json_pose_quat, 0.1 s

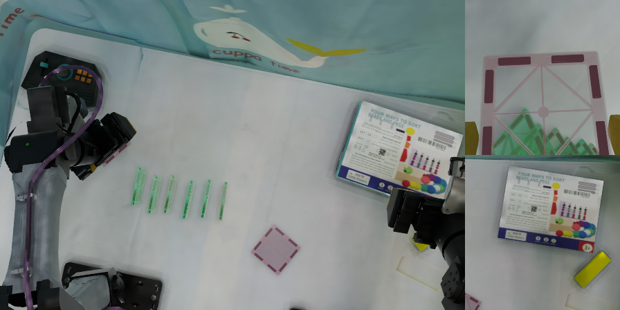R 279 -271 303, 47 0 -89, 3 -100 2, 93. L 277 270 99, 22 -27 -94, 70 -62 34, 74. Camera 220 32 1087, 9 1 -100, 20 -98 1
{"right": {"position": [0.279, -0.271, 0.303], "rotation": [0.005, 0.971, 0.017, 0.239], "gripper": 0.093}, "left": {"position": [0.277, 0.270, 0.099], "rotation": [0.170, 0.899, 0.400, 0.044], "gripper": 0.074}}

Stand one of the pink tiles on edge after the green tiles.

{"right": {"rotation": [0.005, 0.971, 0.016, 0.240]}, "left": {"position": [0.244, 0.263, 0.118], "rotation": [0.230, 0.842, 0.486, -0.044], "gripper": 0.061}}
